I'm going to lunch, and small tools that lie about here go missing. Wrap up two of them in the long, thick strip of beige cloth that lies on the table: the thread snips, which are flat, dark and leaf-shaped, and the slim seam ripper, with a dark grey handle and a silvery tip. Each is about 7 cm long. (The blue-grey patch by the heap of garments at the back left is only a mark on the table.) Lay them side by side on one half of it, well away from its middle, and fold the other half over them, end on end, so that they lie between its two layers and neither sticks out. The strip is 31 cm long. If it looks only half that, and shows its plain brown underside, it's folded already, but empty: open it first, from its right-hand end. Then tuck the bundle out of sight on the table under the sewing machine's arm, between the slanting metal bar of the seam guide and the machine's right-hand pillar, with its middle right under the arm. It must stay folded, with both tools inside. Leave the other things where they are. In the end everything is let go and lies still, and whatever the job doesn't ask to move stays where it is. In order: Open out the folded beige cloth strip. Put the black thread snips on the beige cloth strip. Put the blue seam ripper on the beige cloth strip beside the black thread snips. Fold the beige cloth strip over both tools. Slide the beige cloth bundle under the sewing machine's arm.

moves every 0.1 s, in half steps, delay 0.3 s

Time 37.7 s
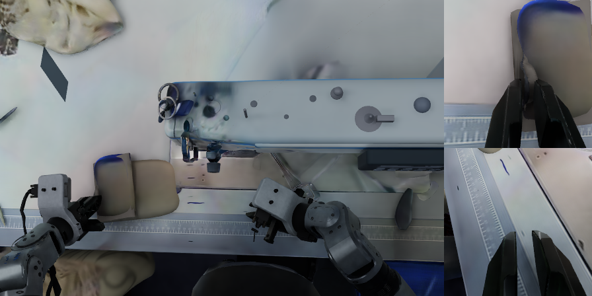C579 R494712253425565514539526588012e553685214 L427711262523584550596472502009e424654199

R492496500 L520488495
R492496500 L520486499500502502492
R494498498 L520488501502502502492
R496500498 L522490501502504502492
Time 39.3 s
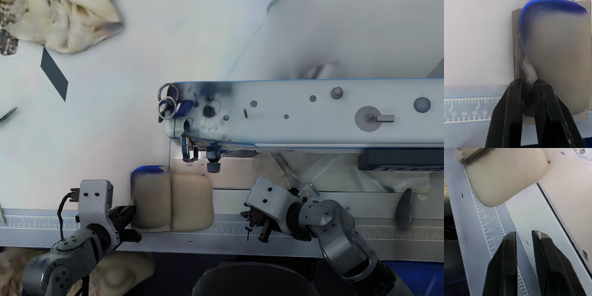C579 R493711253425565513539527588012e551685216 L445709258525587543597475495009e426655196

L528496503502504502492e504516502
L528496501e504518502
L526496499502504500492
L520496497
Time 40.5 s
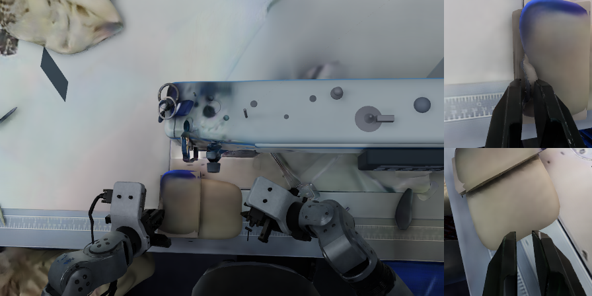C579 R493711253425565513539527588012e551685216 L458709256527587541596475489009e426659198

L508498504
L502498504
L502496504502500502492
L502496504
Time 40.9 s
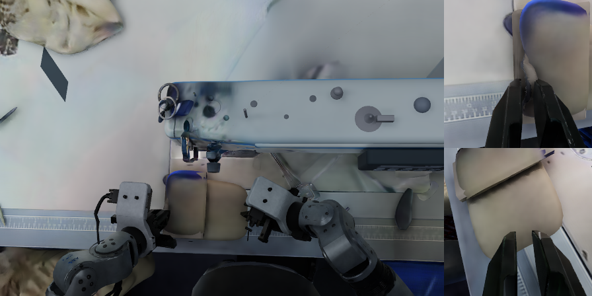C579 R493711253425565513539527588012e551685216 L461709255528587541596474488009e426660199

L504496504
L504496504
L504496504
L504496504
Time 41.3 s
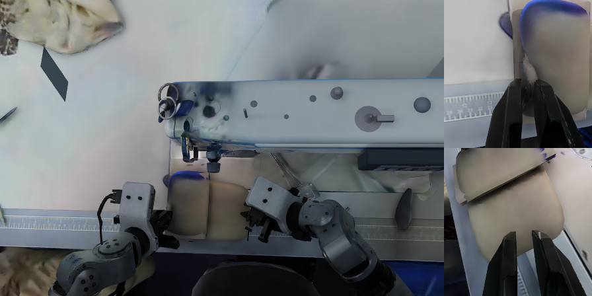C579 R493711253425565513539527588012e551685216 L462709255528587541596475488009e427660199

L506498504502500500492
L506498504
L506498506
L504496504
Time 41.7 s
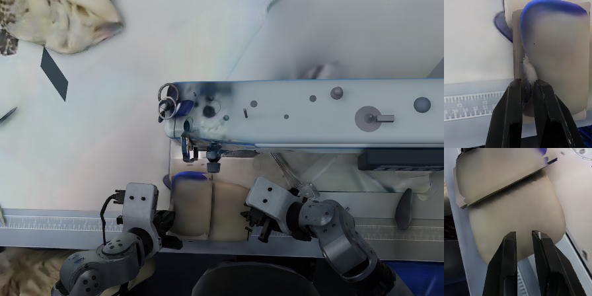C579 R493711253425565513539527588012e551685216 L464709255528587541596475488009e427661199

L504496504
L500496504
L500498504
L498498504
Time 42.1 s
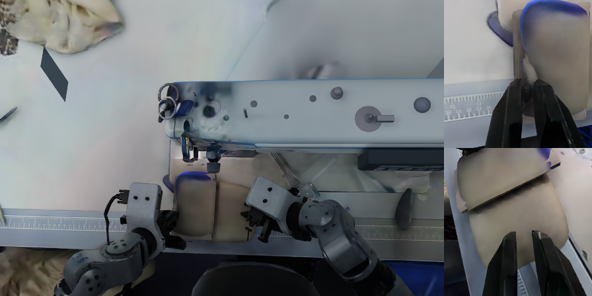C579 R493711253425565513539527588012e551685216 L465709255528587541596475487009e427662200

L496498506
L496496506
L494498506
L496498504
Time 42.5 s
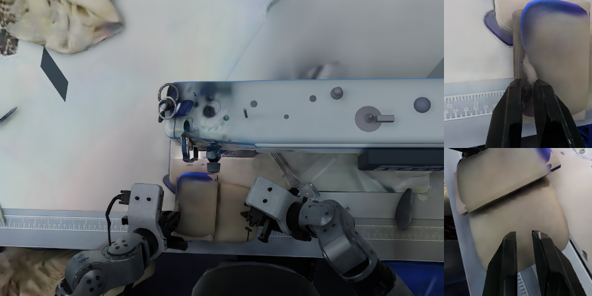C579 R493711253425565513539527588012e551685216 L465709255529587541596474487009e427662200

L496498504
L496498504
L496498504
hold
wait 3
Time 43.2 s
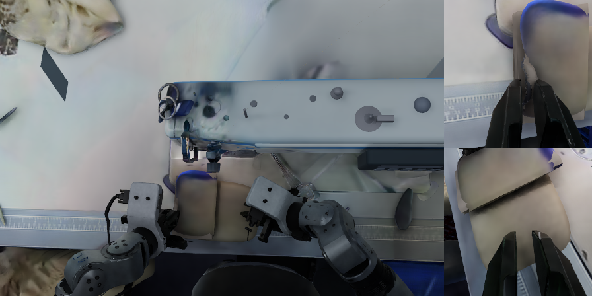C579 R493711253425565513539527588012e551685216 L465708255528587542596475487009e427662200

R496510498
R492522496
R492522496
R494526496
R498528498
R500522496
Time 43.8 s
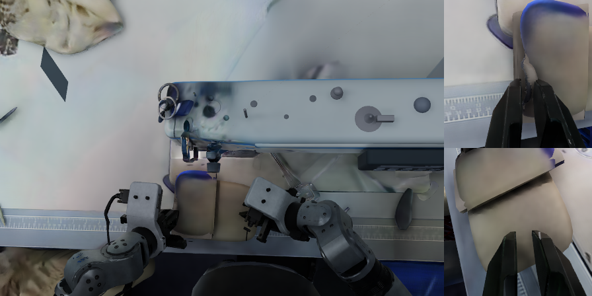C579 R492713253425565513539526588012e551685215 L465708256528587542596475487009e427662200

R502514496
R506514494 L500488498
R506514494 L496478498
R506514494 L492470498
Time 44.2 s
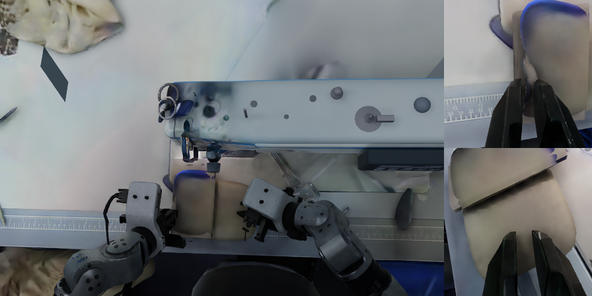C579 R491715254424563514537525589012e550685214 L464708256527587542596476488009e426661200

R508514494 L494478498
R508514494 L488480499e492468498
R508512494 L484478499e490460499
R508512494 L480472501
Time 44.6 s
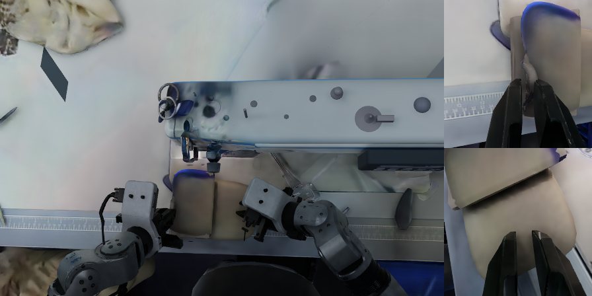C579 R490715254424563514537525589012e550686214 L464704256529586542596474487009e425657200

R508512494 L486476503
R508512496 L485476511e496446504
R508512496 L481474515508498498492e502464494
R508512496 L475474511
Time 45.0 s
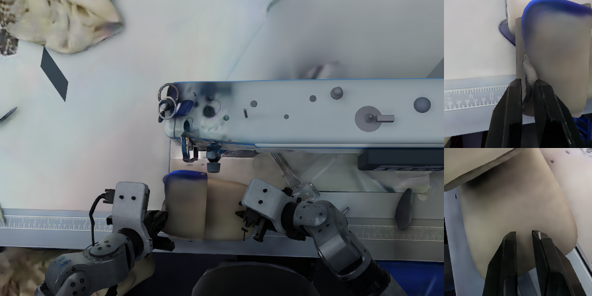C579 R490715253423563514537525589012e550686214 L461701254528587540596475487009e423649200

R508510496 L468474510
R508510496 L476480509
R508510496 L472484507e504470498
R508510496 L468488508e504478496
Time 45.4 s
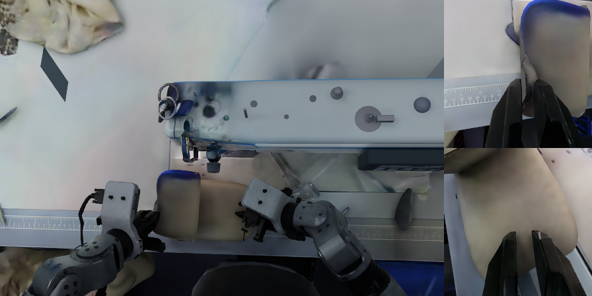C579 R490715253423563514537525589012e550686214 L458697255529586541596474487009e423639200

R508510496 L460488508
R508510496 L458488508
R508510496 L464494502
R508510496 L462500502
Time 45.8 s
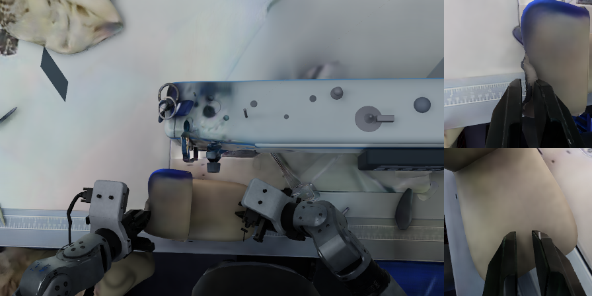C579 R490715253423563514537525589012e550686214 L455695255530586541595474486009e424635199

R508510496 L458506502
R508510496 L454508502
R508510496 L452510500
R508510496 L456510498
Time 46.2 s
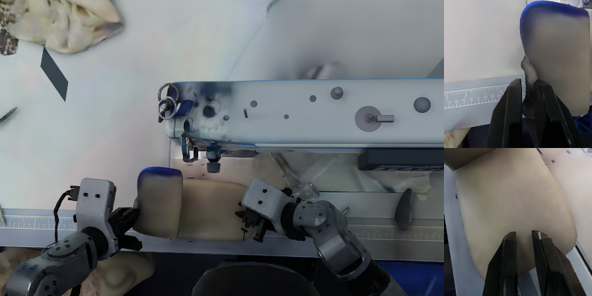C579 R490715253423563514537525589012e550686214 L450694256530586542595473485009e424635198

R508510496 L456512500
R508510496 L456516500498498506492
R508510496 L454520498498496506492
R508510496 L450524497498496508492
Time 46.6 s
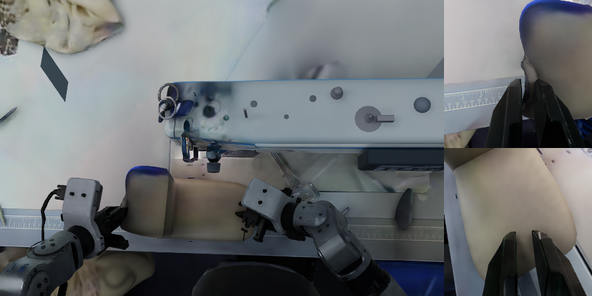C579 R490715253423563514537525589012e550686214 L445695256531585542595473485009e424635197

R508510496 L452524494496496508492
R506510496 L458526496496496508492
R506510494 L462528496496496506492
R508510496 L462530494498496506492
